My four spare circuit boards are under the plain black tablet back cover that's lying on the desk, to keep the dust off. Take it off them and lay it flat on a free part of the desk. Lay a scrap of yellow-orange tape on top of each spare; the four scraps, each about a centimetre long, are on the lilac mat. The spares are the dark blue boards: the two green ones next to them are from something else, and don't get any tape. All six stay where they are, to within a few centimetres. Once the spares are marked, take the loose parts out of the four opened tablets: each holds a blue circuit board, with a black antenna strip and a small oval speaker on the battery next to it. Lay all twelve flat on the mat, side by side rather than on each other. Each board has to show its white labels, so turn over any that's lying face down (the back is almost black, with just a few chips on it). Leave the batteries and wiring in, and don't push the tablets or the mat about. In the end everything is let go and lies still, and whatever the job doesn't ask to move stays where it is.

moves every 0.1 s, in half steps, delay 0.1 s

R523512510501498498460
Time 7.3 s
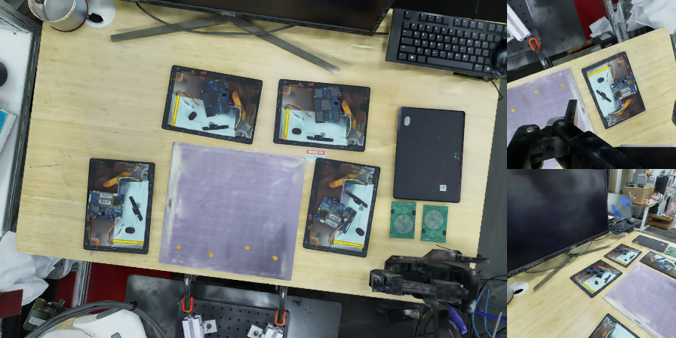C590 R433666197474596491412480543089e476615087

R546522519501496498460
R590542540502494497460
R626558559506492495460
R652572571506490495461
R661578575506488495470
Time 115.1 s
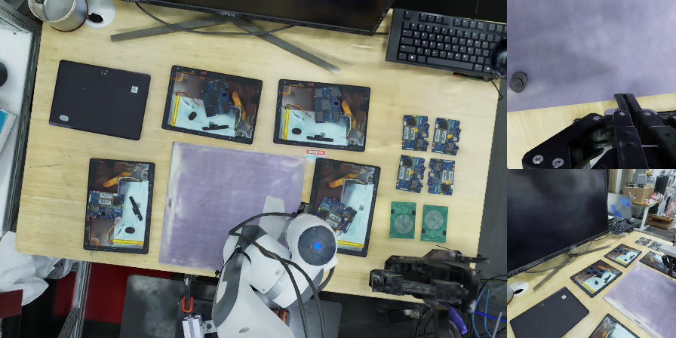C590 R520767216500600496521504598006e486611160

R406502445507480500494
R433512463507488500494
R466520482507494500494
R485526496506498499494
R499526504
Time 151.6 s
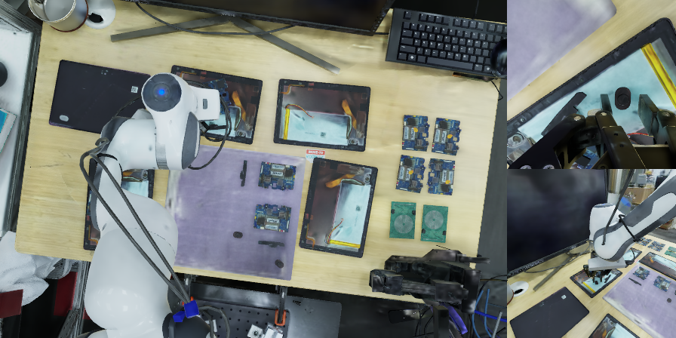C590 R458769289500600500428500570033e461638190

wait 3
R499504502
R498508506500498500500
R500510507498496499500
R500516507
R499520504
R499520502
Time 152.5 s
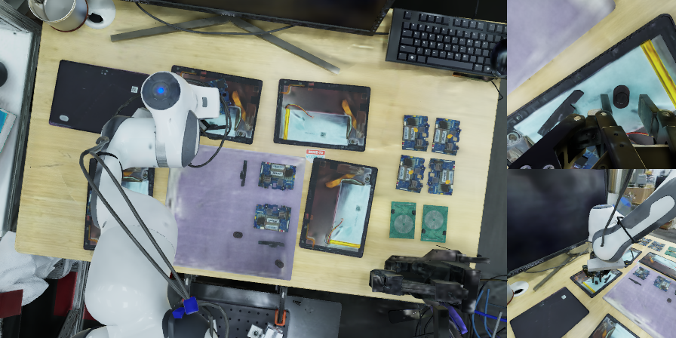C590 R458770289501600500428501569033e461639191

R497522500
R496522502
R496520502
R496522502
R496528502
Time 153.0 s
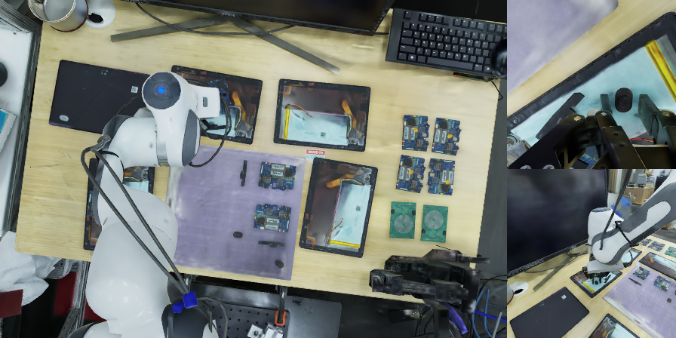C590 R459772289501600499428501569033e460640192

R496532502
R500500500500500500500
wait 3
R500500500500500500467
R500500500500500500467
R500502500500500500471
R501502498500500500481
R501502498500500500485
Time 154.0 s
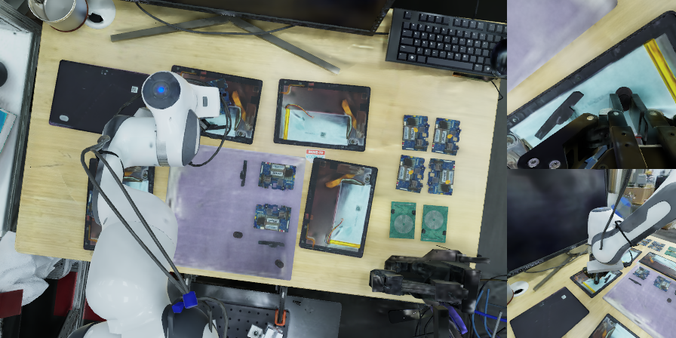C590 R459772290501600499428501569015e460640192

R501502498500500500485
R501488498500500500485
R501474498
R506460472500502500490
R509448444499504502490
R520450390499508502490
R526458345499512502490
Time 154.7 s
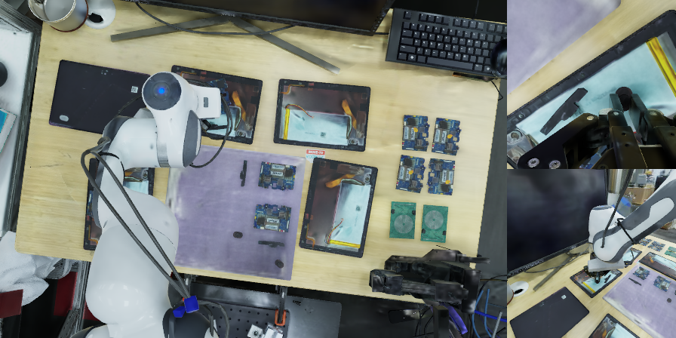C590 R460769287501600499428501570015e461636188

R531466308499514502490
R529472287499514502490
R530474280500514503490
R529474277502514501490
R530472280503514502490
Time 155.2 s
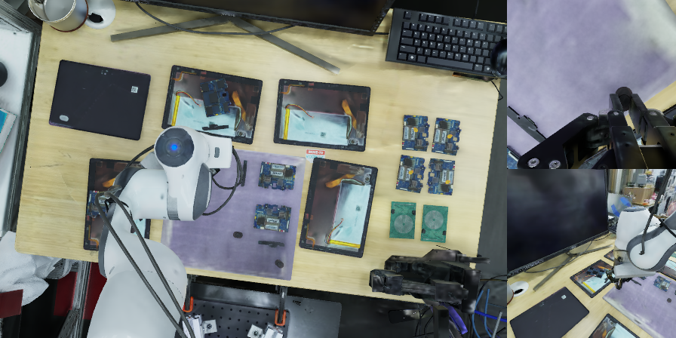C590 R467768257502600499434502575015e465622175

R528472282502514504490
R526474285502514507490
R525476289502514507490
R519482314502512507490
R511486338504512508490
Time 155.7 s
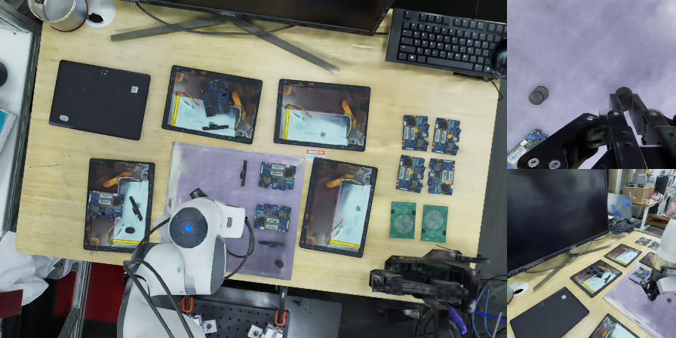C590 R475768222503600498440503580015e473611158

R500498380504508508490
R495508414504508508490
R494516448502506507490
R494520471502504504490
R495520484
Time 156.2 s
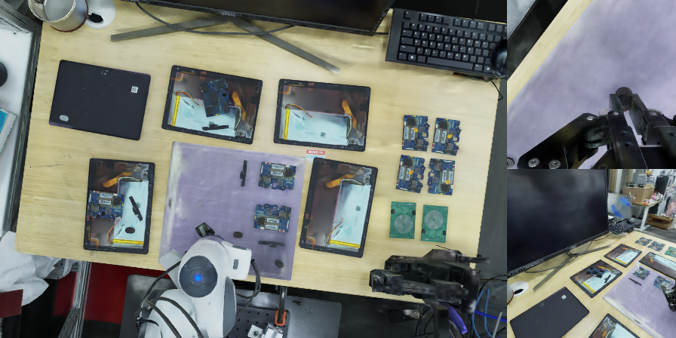C590 R476770207500600500444500583015e477608151

R496520489
R500516490500498500518
R503512492500498500518
R504506495499500502518
R505500496499500502509
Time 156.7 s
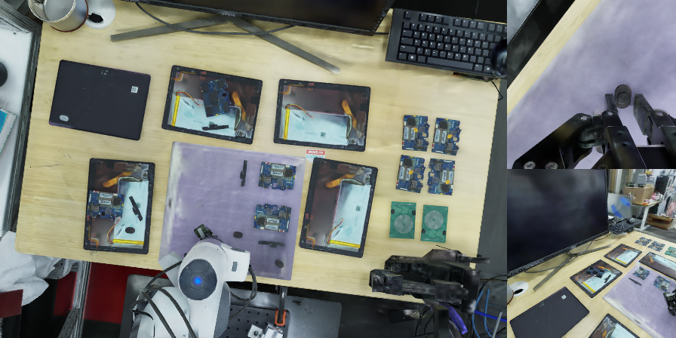C590 R475772206500600500443500582032e475609153

R506486499
R505472496
R503458522499506502500
R494450545498514503500
R486454592495524504500
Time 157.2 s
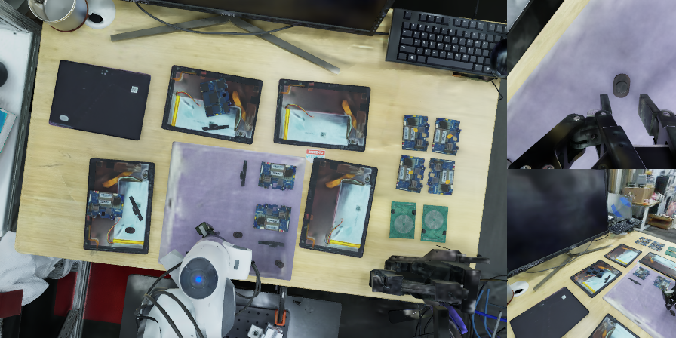C590 R477769210501600501444500583033e476609153

R486466629495530504500
R485482656493534502500
R488498670490536500500
R486512676488536499500
R485522681488536499500
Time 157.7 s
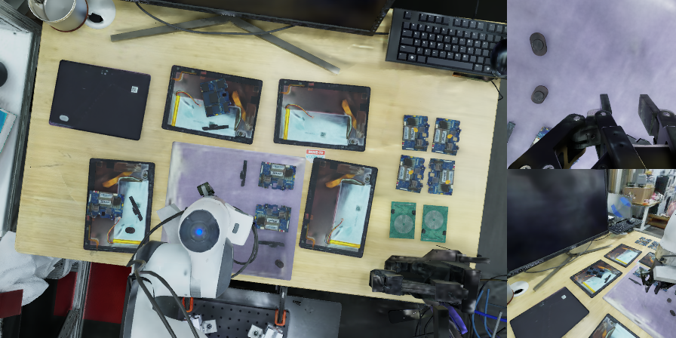C590 R476762238500600502461498592033e473612160

R486524682488538499500
R487524685487538500500
R486524672489536502500
R485524664490534503500
R483530622490526503500
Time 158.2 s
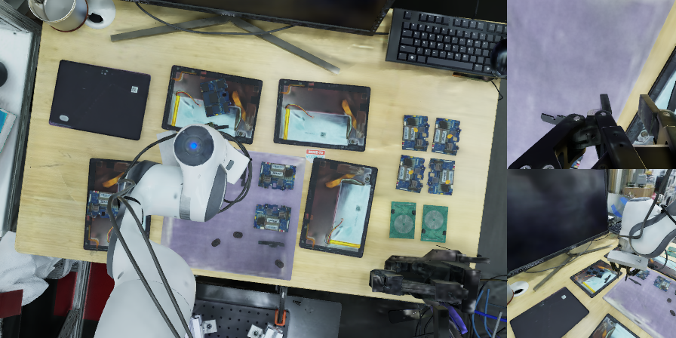C590 R475763270502600499482502598033e464624178

R483534587492520504500
R483532550494514505500
R482528524494508505500
R482516507495506506500
R482504501494506508500
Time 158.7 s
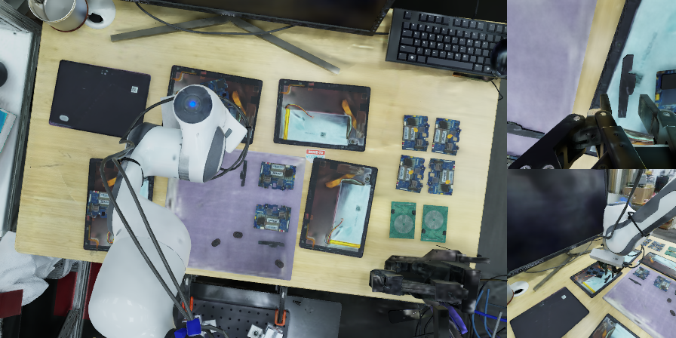C590 R475769281504600497488503599033e461634187

R481498498496506509500
R481494498496504509500
R482494497496504509500
R482494497496504509500
R485496496495502506500
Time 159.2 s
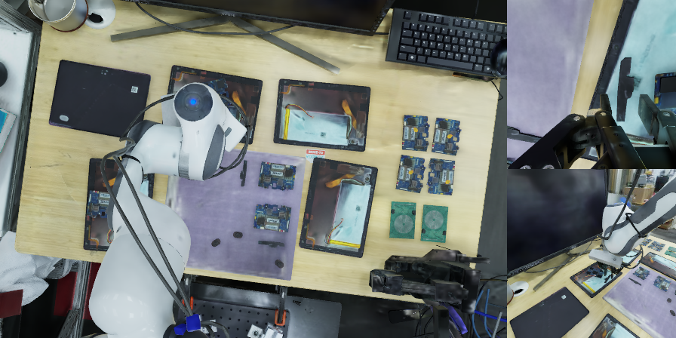C590 R474769281502600496490504599033e461635188

R491496498
R496498499
hold
hold
hold
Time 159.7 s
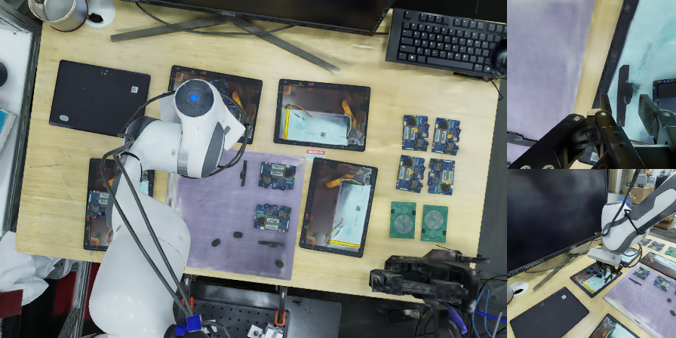C590 R473769281500600495491505599033e461635188

hold
hold
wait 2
R500506503
R500510507503502500500
R498512509
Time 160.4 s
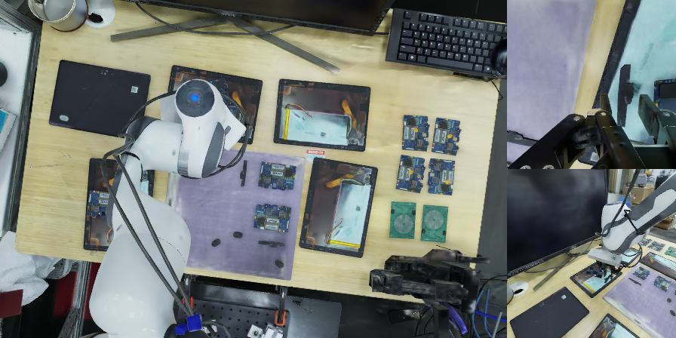C590 R473769281500600494490506599033e461636189

R500516510
R500518510
R500518510
R502520511
R502520511
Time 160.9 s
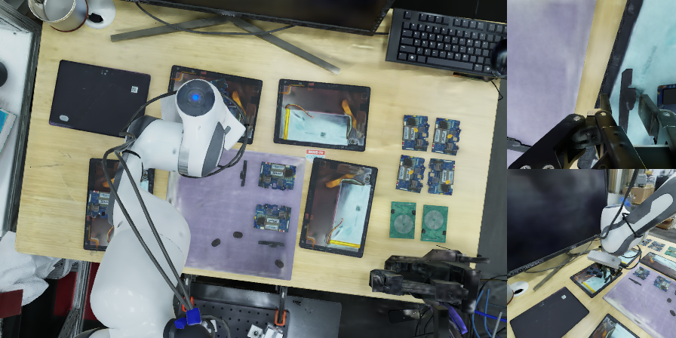C590 R473772281500600493491507599033e461637189

R503520512
R502524511
R500500500500500500500
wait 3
R500500500500500500467
R501500498500500500467
R501500498500500500471
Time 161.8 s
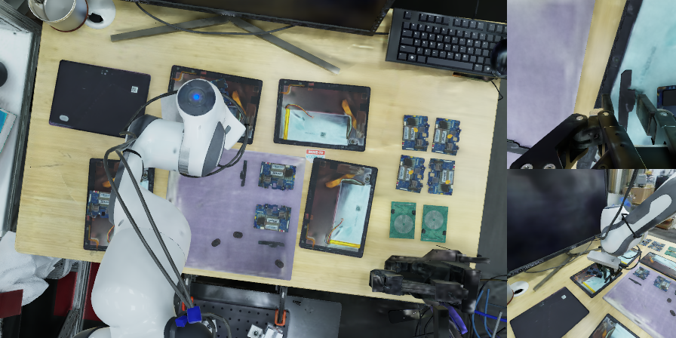C590 R472772281499600494491506599020e461637190

R501502498500500500480
R501500498500500500488
R501500498500500500488
R501486498500500500488
R501472498
R506460472500480500490
R510448447502462501490
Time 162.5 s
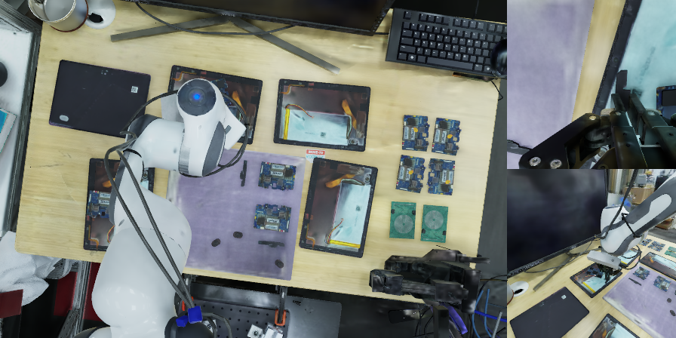C590 R472771281499600494489506599012e462635188

R520452400503432502490
R523458362505410504490
R525468336509394504490
R524474324511386506490
R522476320511384506490
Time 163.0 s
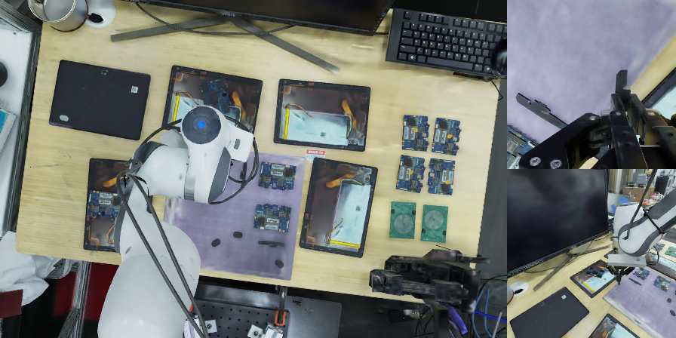C590 R477768262500600493440505580012e467625179

R522474320512382504490
R521478336512392504490
R517482350512402504490
R512492384512424501490
R510502413510442500490
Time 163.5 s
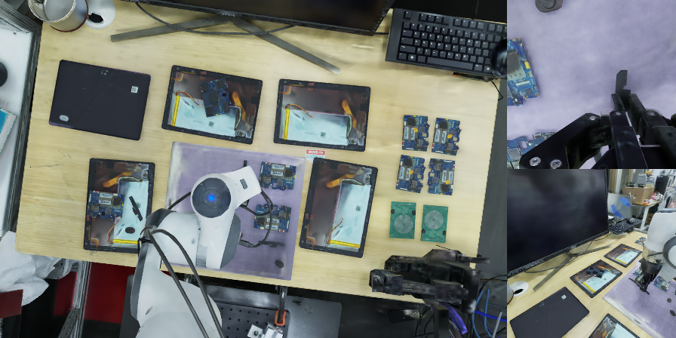C590 R481768235499600495404501526012e474615167

R506510449510464500490
R502516474508478499490
R502514491508490499490
R501514498508496499490
R503512502507498500517
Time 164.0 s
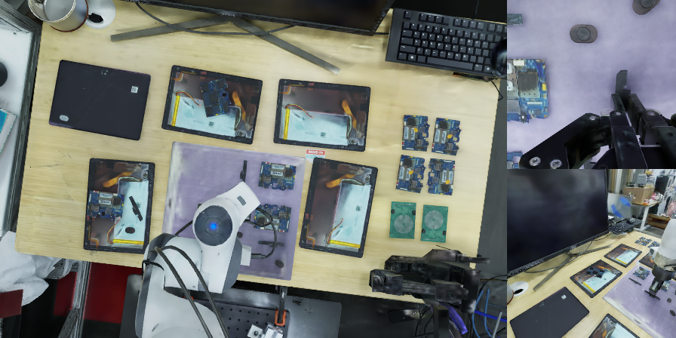C590 R481771228500600497401500511012e476613164

R503508502506500499517
R505504504506500499517
R505500504506500499508
R504486505507500498500
R504472505507500498500
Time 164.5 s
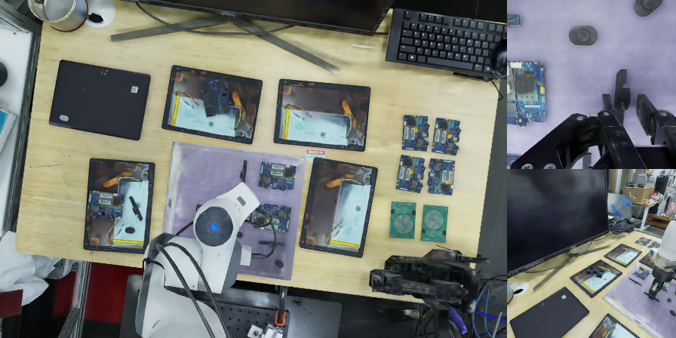C590 R481772228499600497401500511029e476613165

R501460528508496499540
R498448553508492499540
R491454598512484501540
R489464632512478501540
R487478658512474501538
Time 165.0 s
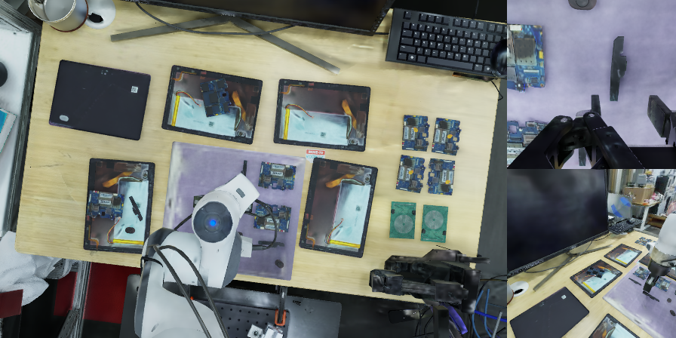C590 R480765240499600504400499504059e476614165

R485496671510472500529
R484510678510472500520
R484518682510472500511
R483524680509472502500
R484528678507474500500
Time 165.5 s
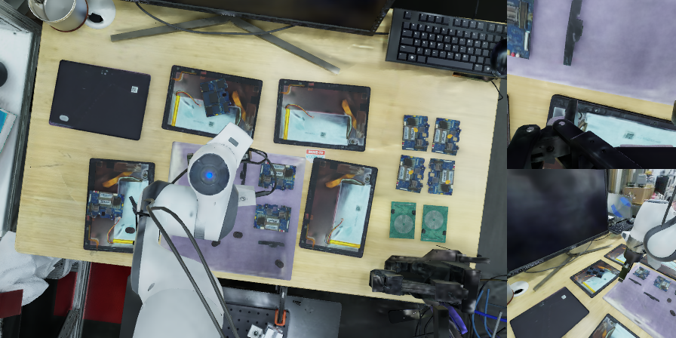C590 R477763271497599514401499486088e475621176

R487538645506478499500
R489548614506484499500
R491552568503490500500
R493550540
R495536524
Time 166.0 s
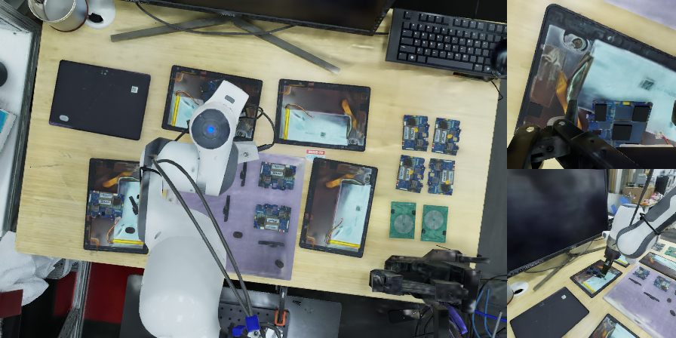C590 R476771289496599516403500477088e476632189

R497524518
R496512515
R498504513
R498500513
R498498513
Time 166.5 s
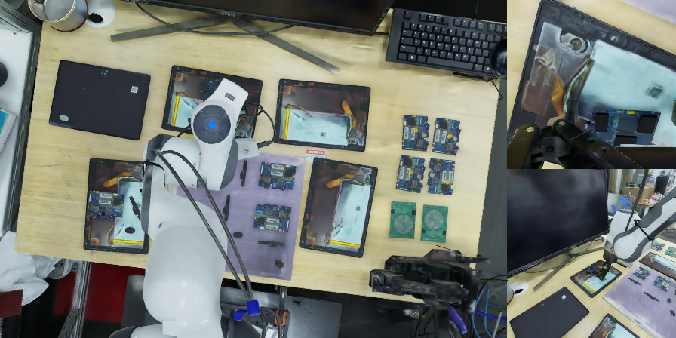C590 R476774289496599515403500476088e476635191

R498498513
R497500510
R498502506
hold
hold
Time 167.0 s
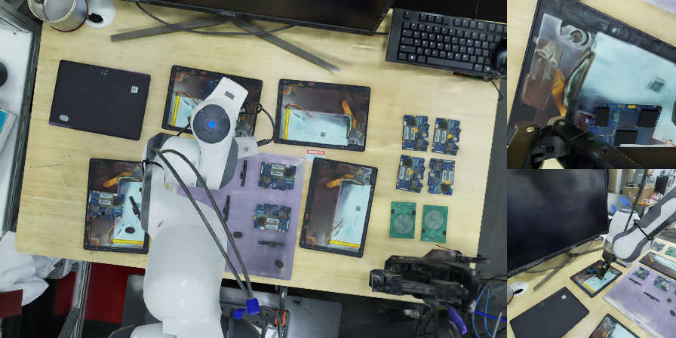C590 R476774291496599517403500476088e476636192

hold
hold
hold
R500498500500500500460
R500498500500500500460
R500498500500500500461
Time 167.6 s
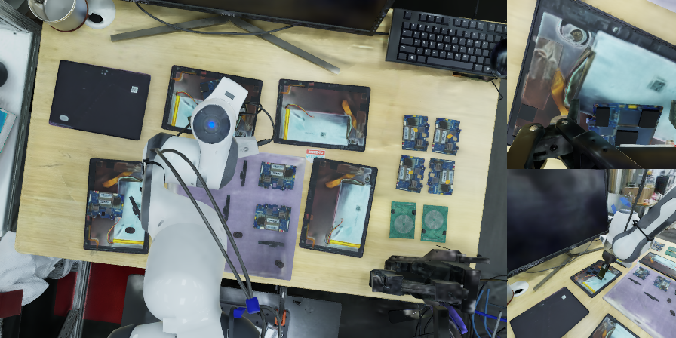C590 R476774291496598517403500476075e476636192

R500498500498500499470
R501502498498500499480
R502502497498500499480
R502502497498500499480
hold
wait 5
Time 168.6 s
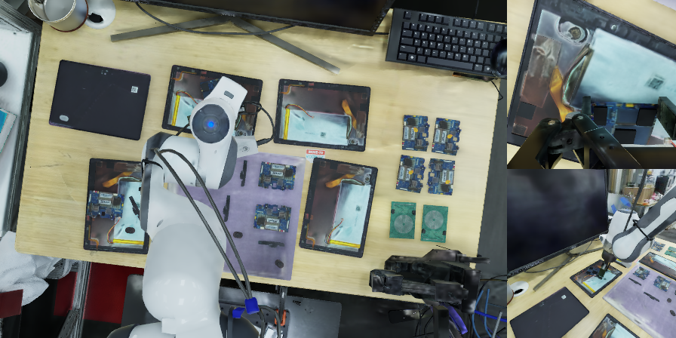C590 R475773291496598517403500476065e475636192

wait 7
R501490498
R501480498
R501450496498498499490
R498418496498496499490
R498390476488468496490
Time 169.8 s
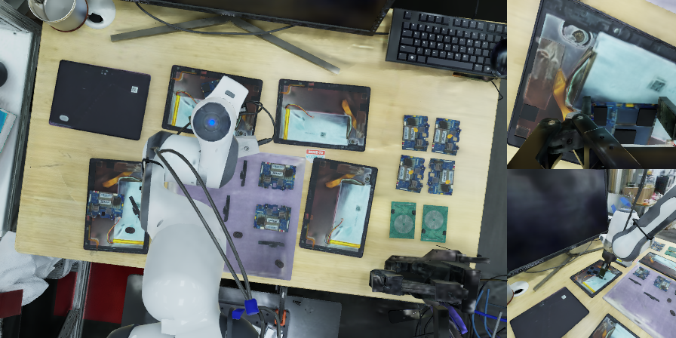C590 R476772291497599515403500475065e475634190

R497372458479440492490
R501384438468418483490
R507406430461410476490
R511432428456410465490
R507450430452412457490
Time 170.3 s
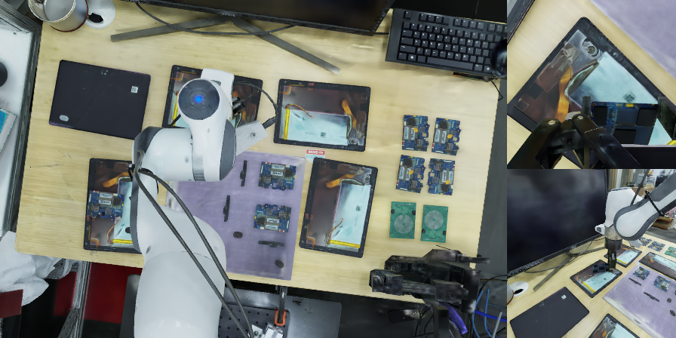C590 R479756279508599492423500436065e474627184

R502460437454420445490
R500462443455426436490
R501466448459434427490
R502470454463440422490
R503474460469448414490
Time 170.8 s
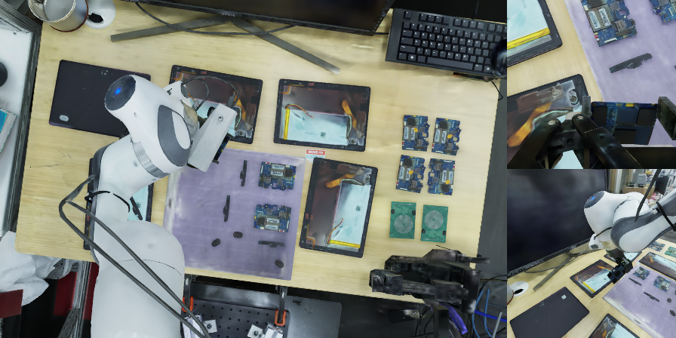C590 R481749264555580475461499408065e464629183

R503476462474454411490
R501482466479462407490
R500488467483466405490
R497502478488474419490
R495516486493480432490
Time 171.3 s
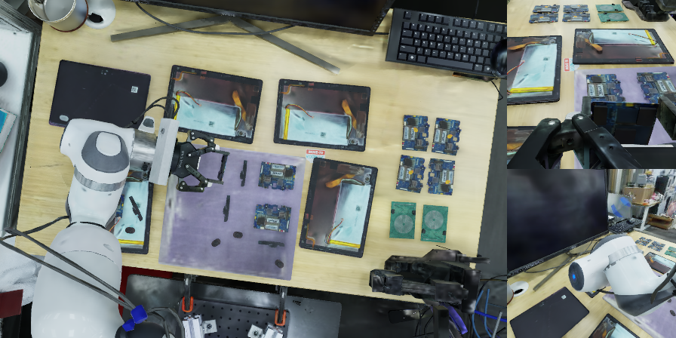C590 R483745253594529484484498401065e448639184

R494524501497488460490
R496526509500492480490e482550521
R496516515502496494490
R495508514
R490504510
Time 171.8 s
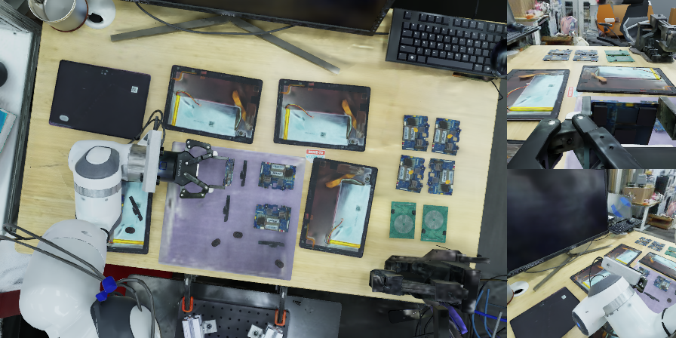C590 R484748253599509489489499401065e439649187

R490506507501500506490
R489508504501500506490
R490510503501500506490
R492510501
R494506501
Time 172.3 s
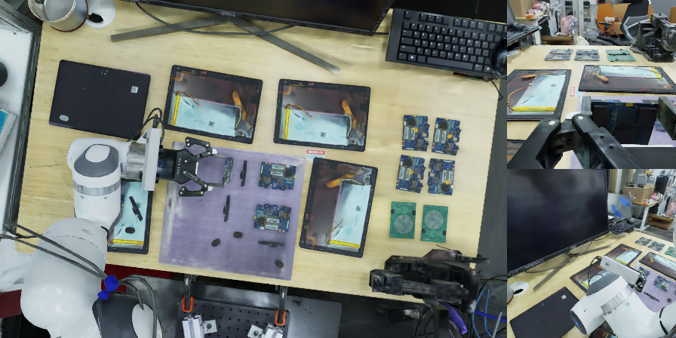C590 R483748253599511489489500401065e440650188

R497504500
hold
hold
hold
R498504499
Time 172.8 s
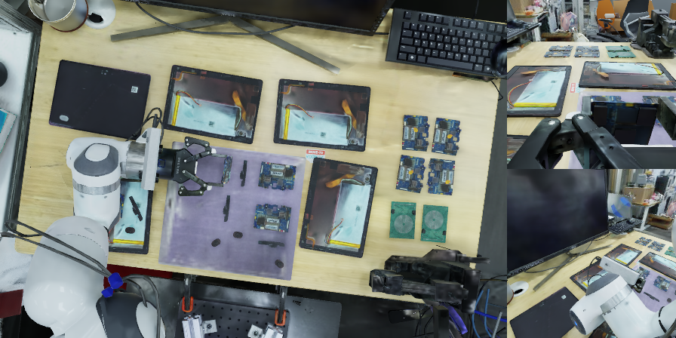C590 R482749253599512489489500401065e441650188

R500510500
R500514500
R501518498
R500524500
R502526501
R500528503
R500528503
R499528504
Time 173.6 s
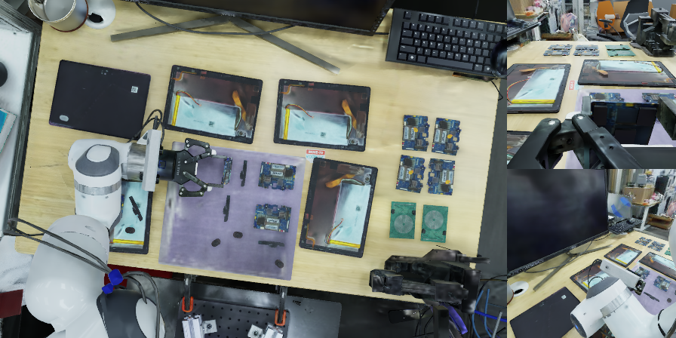C590 R482752253599511489489500401065e440652189

R499530504
R499532504
R499536504
R500500500500500500490
hold
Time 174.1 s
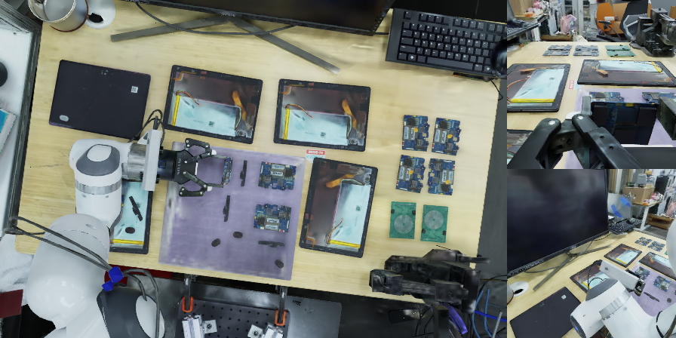C590 R482752253599510489489500401065e440653189

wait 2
R483504502
R465508504
R446516505
R435522504500500503490
R430532503500502507490
R430542500499502514490
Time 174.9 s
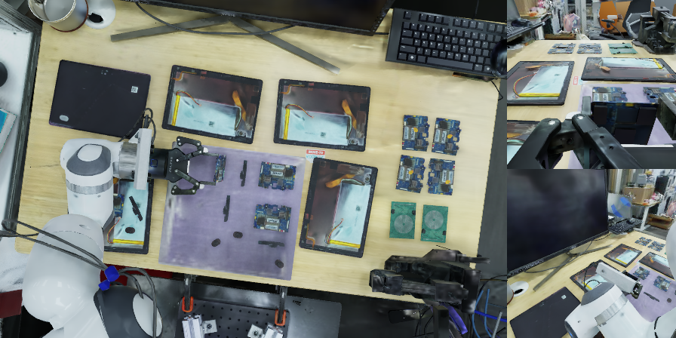C590 R475752255599511491491501400065e438654189

R433554500499504522490
R436562499498504526490
R443572500499504532490
R447582500498504536490
R456588499500502537490
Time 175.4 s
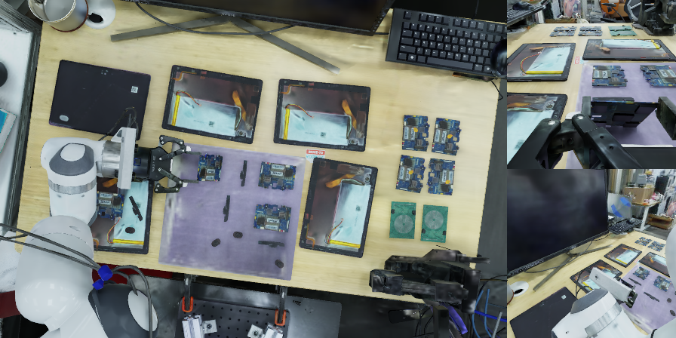C590 R465757255597521491491502400065e437656189

R464588498498504539490
R477578498499504534490
R486564495500504527490
R492548494500504520521
R493536492499504514521
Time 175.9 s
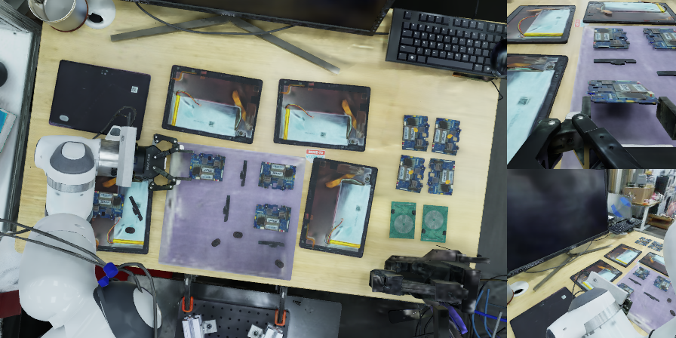C590 R461766257593535491491500400065e438656190

R493530490499502512521
R494524488500502510513
R494508488498502509500
R496492489498502509500
R485464476501502518460
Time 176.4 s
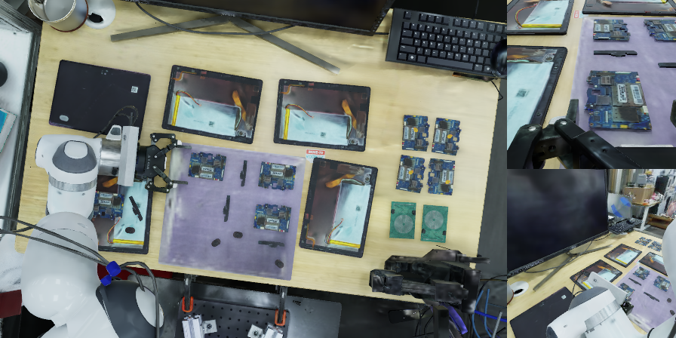C590 R460767256592537491490500400086e440653189

R472440464502502527460
R437440423505502556460
R408448389508502583460
R392462357510500600470
R389468337513500607479
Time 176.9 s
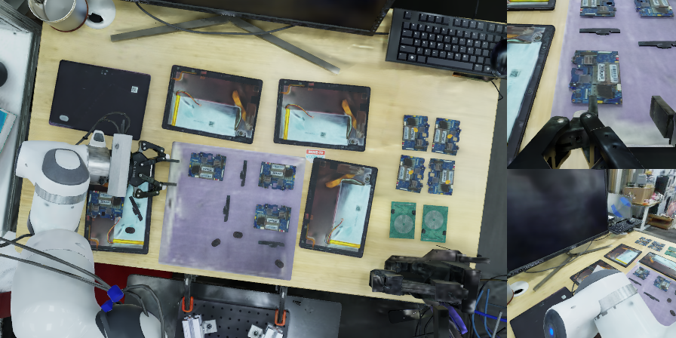C590 R445762248574566492489500401045e447637181

R394476328513502610488
R398484326513502610500
R411500341513500600500
R425514359513498590500
R460528403510498560500
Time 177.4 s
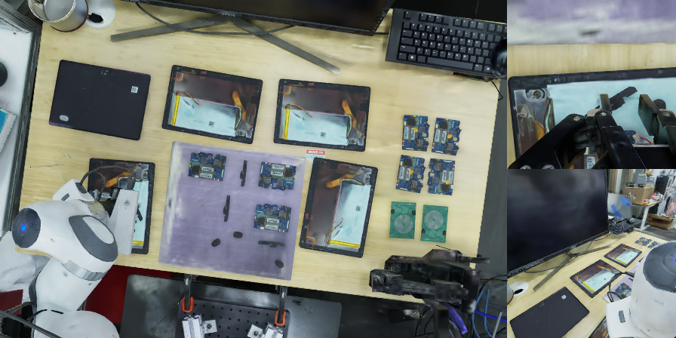C590 R420763221515599496486498401033e461615162

R489536442508498533500
R504530478506496515500
R504524495504496508500
R500514503502496507500
R501510506502496504500
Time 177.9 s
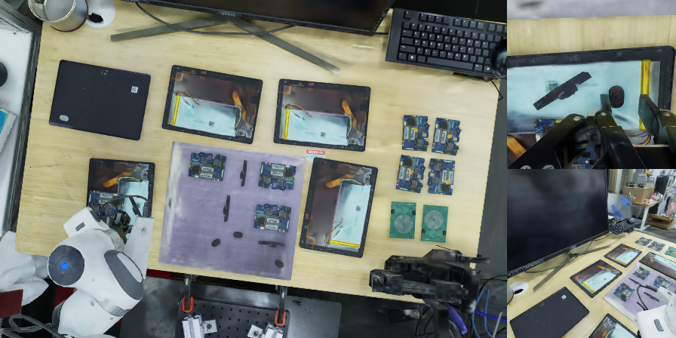C590 R418768213502600499486499401033e464613159

R501506506
R501506506
R501504506
R501504506
R502504504
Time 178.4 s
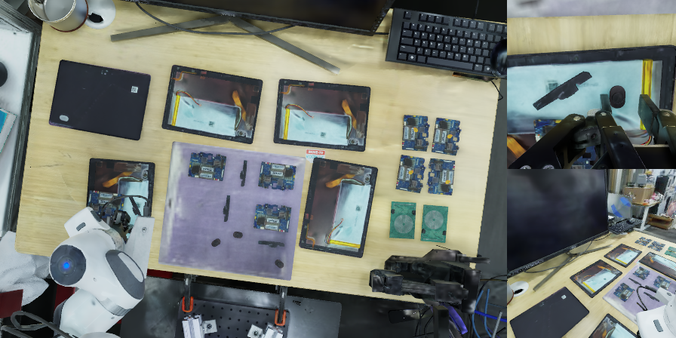C590 R418768213501600499487500401033e463613159

R503504502
R503502502
R502502501
R500500500
hold
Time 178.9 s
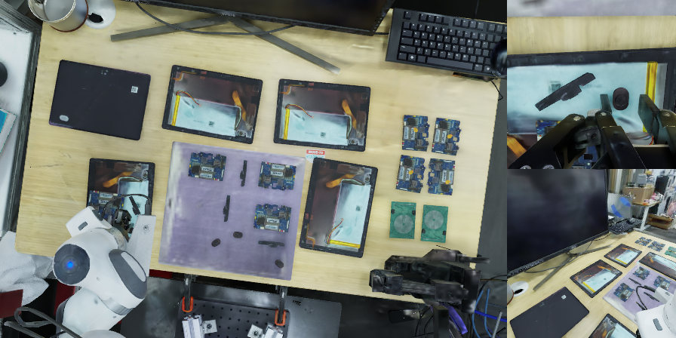C590 R419769214500600500488500401033e463613160

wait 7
R496504502500496500500
R495508506500494500500
R493510510500492500500
R496516509500494500500
R494520511
R496522512
